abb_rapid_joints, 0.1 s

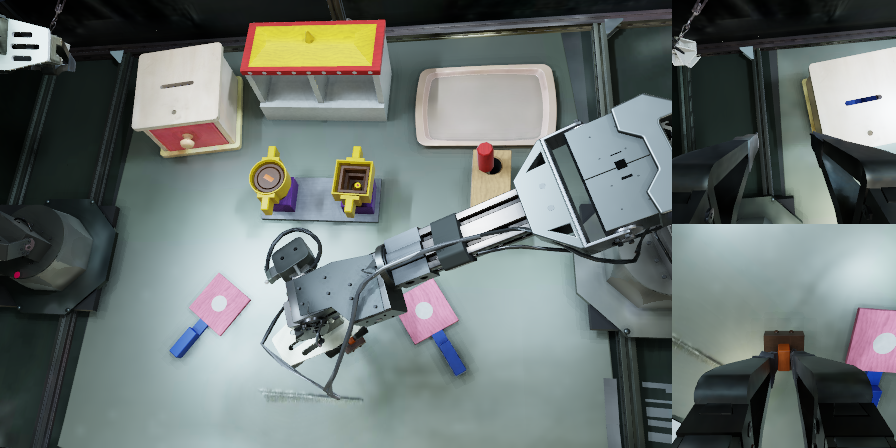R joints 16 20 3 -1 67 72, -125 -55 71, 1 -2 -100, 58 -81 2, 8. L joints 61 -37 35 11 68 -26, 235 385 231, 43 -4 -90, -9 -100 0, 44. Camera -241 -192 854, 33 20 -92, 7 -98 -18
T_ROB_R: MoveAbsJ [15.7,20.0,2.7,-0.9,67.4,71.6], vmax, fine, tool0;
T_ROB_R: g_MoveTo 8.4;
T_ROB_L: MoveAbsJ [61.2,-36.7,34.9,11.1,67.8,-25.7], vmax, fine, tool0;
T_ROB_L: g_MoveTo 43.5;

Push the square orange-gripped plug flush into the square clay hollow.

T_ROB_R: MoveAbsJ [9.2,15.1,0.8,-0.5,73.0,73.4], vmax, fine, tool0;
T_ROB_R: g_MoveTo 0.0;
T_ROB_L: g_MoveTo 43.9;
